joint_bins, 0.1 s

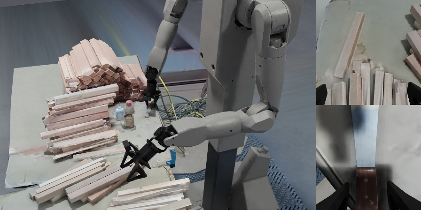R joints -11 -67 75 81 -31 -19 14, 251 -474 18, 7 10 -99, 82 -58 0, 44. L joints -5 8 0 -97 1 40 1, 605 285 261, 79 6 -61, -2 -99 -12, 90. Torso joints -30. Base. Camera 836 1334 1315, -27 -78 -56, -94 33 0

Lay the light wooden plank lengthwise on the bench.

128 128 128 128 128 128 128 127 128 128 128 128 128 128 128 253 128 128 128 128
